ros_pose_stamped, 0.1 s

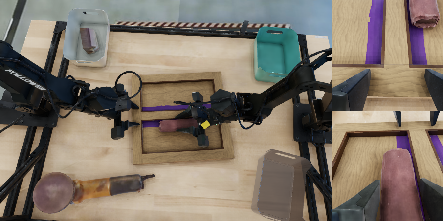R -31 -14 39, -11 86 -50, 99 12 -1, 38. L -8 134 34, 9 -71 -70, -99 -13 0, 55. Camera -276 25 795, 36 1 -93, 6 -100 1
right_pose: {position: {x: -0.0306, y: -0.0139, z: 0.0392}, orientation: {x: -0.575, y: -0.647, z: -0.329, w: 0.377}}
right_gripper: {position: 0.0384}
left_pose: {position: {x: -0.0083, y: 0.1344, z: 0.0345}, orientation: {x: 0.691, y: -0.609, z: 0.292, w: 0.257}}
left_gripper: {position: 0.0554}

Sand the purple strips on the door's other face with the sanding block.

right_pose: {position: {x: -0.0282, y: -0.0310, z: 0.0382}, orientation: {x: -0.574, y: -0.649, z: -0.328, w: 0.376}}
right_gripper: {position: 0.0000}
left_pose: {position: {x: -0.0082, y: 0.1362, z: 0.0327}, orientation: {x: 0.693, y: -0.613, z: 0.283, w: 0.252}}
left_gripper: {position: 0.0556}
